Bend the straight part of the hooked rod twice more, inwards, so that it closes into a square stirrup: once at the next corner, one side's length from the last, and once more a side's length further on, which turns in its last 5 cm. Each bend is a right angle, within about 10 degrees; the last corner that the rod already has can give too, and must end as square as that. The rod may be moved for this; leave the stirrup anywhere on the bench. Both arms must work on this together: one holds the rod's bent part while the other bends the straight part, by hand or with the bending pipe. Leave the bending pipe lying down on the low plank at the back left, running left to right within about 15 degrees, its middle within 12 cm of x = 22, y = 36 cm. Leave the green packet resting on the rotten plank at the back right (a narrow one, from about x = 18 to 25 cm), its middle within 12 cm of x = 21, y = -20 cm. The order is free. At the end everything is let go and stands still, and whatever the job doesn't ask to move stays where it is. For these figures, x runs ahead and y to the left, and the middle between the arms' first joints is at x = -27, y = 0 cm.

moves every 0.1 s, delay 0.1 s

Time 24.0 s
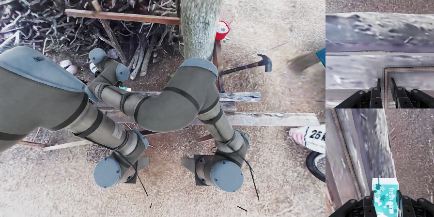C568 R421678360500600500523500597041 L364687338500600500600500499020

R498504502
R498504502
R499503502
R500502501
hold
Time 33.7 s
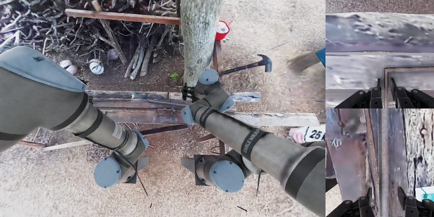C568 R548681329500600500515500599050 L364687338500600500600500499020

R500506499
R500507499
R500508499
R500508499
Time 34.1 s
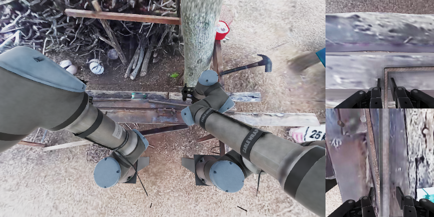C568 R548682329500600500515500599046 L364687338500600500600500499020

R500507499
R500507499
R500506500
R500505500
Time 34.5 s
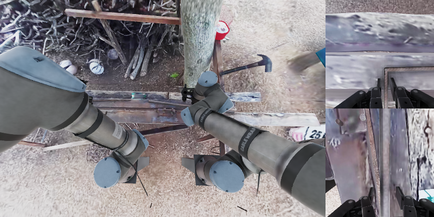C568 R548684329500600500515500599046 L364687338500600500600500499020

R500505500
R500505500
R500505499
R500505499
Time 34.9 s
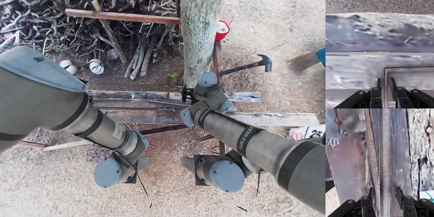C568 R548685329500600500515500599046 L364687338500600500600500499020

R500505499
R500505499
R500505500
R500505500
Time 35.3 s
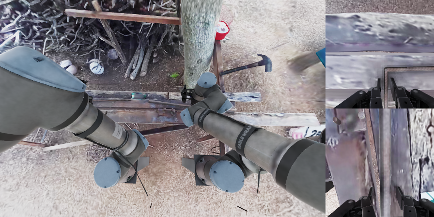C568 R548686329500600500515500599046 L364687338500600500600500499020

R500504500
R501503500
hold
hold
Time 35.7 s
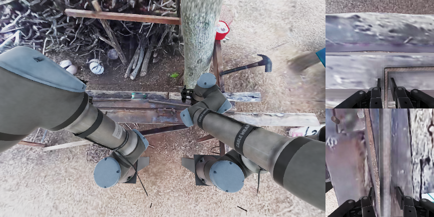C568 R548686329500600500515500599046 L364687338500600500600500499020

hold
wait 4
R500499500500500500460
R499499500500500500460
R499499500500500500460
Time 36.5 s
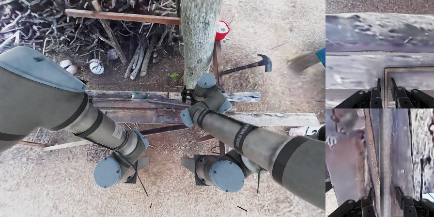C568 R548687329500600500515500599046 L364687338500600500600500499020

hold
R499499500500500501463
R499499500500500501478
R499487500500500501479
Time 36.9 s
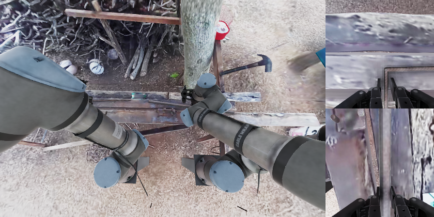C568 R548687329501600500515500599022 L364687338500600500600500499020

R500475501500500500479
R495462503500500500479
R490453506
R491461505
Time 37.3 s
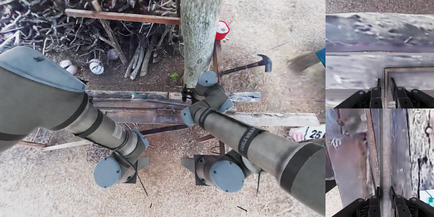C568 R548682329500600499515501599022 L364687338500600500600500499020

R492472504
R495484502
R497492501
R499496501
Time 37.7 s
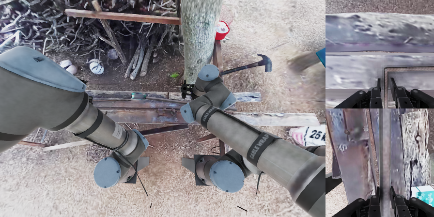C568 R546675330500600499515501599022 L364687338500600500600500499020

R499498501
hold
hold
hold
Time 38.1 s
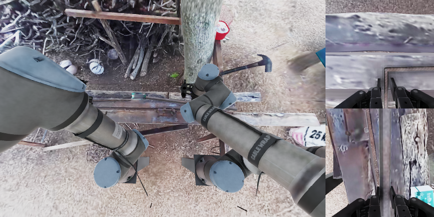C568 R545674330500600500515500599022 L364687338500600500600500499020

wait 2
R496500504
R483497513
R463494527500499500490
R438491542500498500490
R410489556500497500490
R384490564500496500490
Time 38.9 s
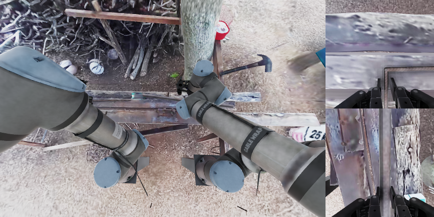C568 R538672336500600500514500599022 L364687338500600500600500499020

R402493551500497500490
R385496551500496500490
R368501548500496500490
R391503537500497500490
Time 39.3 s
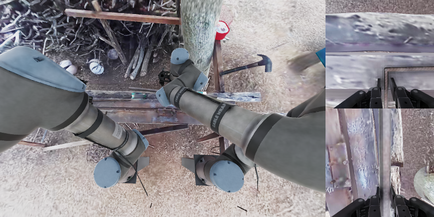C568 R512670350500600500511500599022 L364687338500600500600500499020

R372508534500496500490
R359514527500496500490
R385513519500497500490
R372518512500496500490
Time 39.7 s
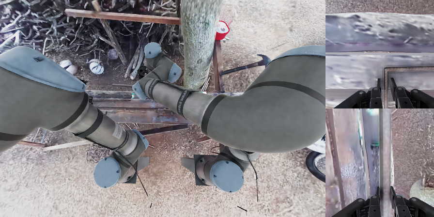C568 R482671359500600500508500600022 L364687338500600500600500499020

R369522504499496499490
R396519500499497499490
R393522494499497499490
R400524489
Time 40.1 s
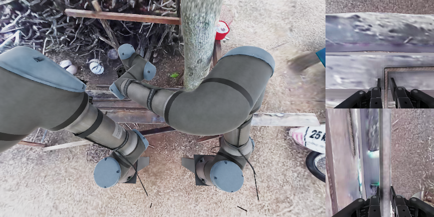C568 R452675362500600500505500600022 L364687338500600500600500499020

R408524486500498500490
R426520487
R450515490
R471509493
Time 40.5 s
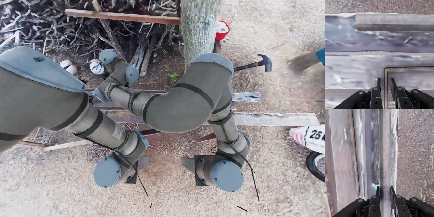C568 R431680359500600500504500600022 L364687338500600500600500499020

R485506496
R493503498
R497502499
R499502499
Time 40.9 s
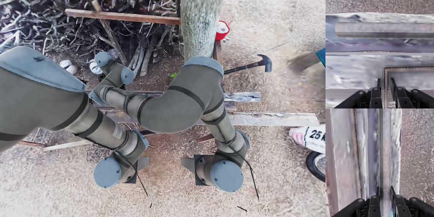C568 R425682358500600500503500600022 L364687338500600500600500499020

hold
hold
hold
hold
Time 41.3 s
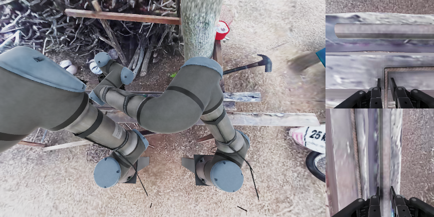C568 R425682358500600500503500600022 L364687338500600500600500499020

hold
R501505500
R501510500
R501514500 L500500500501500499500
R500516501
R500516501
R500515501
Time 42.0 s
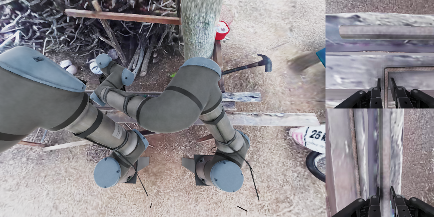C568 R425685358500600500503500600022 L364687338500600500600500499020

R500514500
R500513500
R501512500
R500511500
